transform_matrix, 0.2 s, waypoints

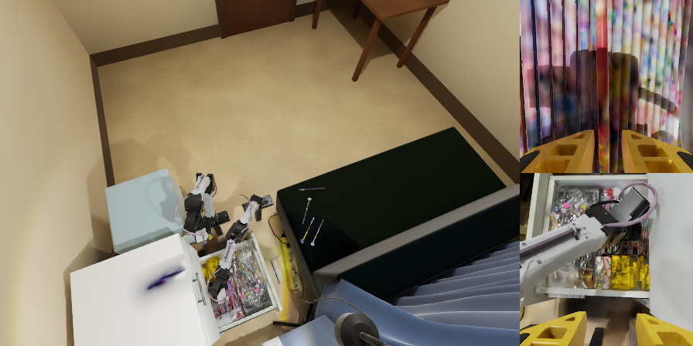R 199 -210 526, 57 2 -82, 1 -100 -1, 32. L 421 -282 110, 26 -40 -88, -7 -92 39, 17. Camera 609 -64 1914, -43 17 -89, 36 93 0
right matrix: 0.822 0.011 0.569 0.199 0.003 -1.000 0.015 -0.210 0.569 -0.011 -0.822 0.526; gripper: 0.032
left matrix: 0.964 -0.067 0.258 0.421 0.043 -0.916 -0.398 -0.282 0.263 0.394 -0.881 0.110; gripper: 0.017

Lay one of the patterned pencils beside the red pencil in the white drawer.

right matrix: 0.819 0.007 0.573 0.199 0.003 -1.000 0.007 -0.209 0.573 -0.004 -0.819 0.526; gripper: 0.031
left matrix: 0.966 -0.065 0.251 0.431 0.042 -0.916 -0.398 -0.284 0.256 0.395 -0.882 0.143; gripper: 0.015
